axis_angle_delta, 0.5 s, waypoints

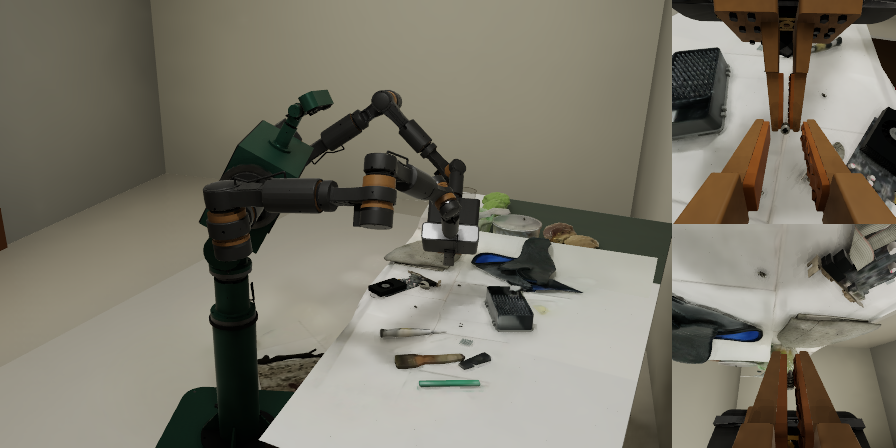R 625 -53 118, 8 72 -69, -99 10 -1, 3. L 628 -25 132, -9 -81 -58, -99 10 0, 16. Base. Head -14 62. Camera 482 -1759 820, -9 93 -34, 100 10 0

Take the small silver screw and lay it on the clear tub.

right position: 0.0 0.0 0.0; gripper: 0.0
left position: -0.1 -0.5 -0.3; rotation: -0.19 -0.85 -0.49 0.1; gripper: 1.5
base: 0.0 0.0 0.0
